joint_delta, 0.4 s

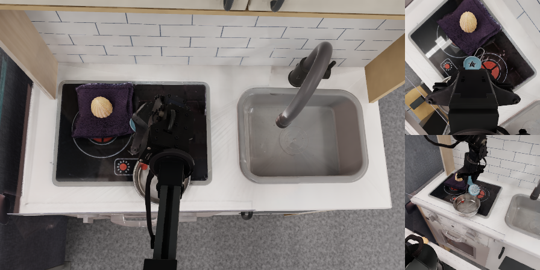R joints -2 6 27 25 52 -68, 306 40 151, 15 26 -95, 79 -61 -4, 27. Camera 150 0 764, 24 -8 -97, 1 -100 8

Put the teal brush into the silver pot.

R448330663640487364473
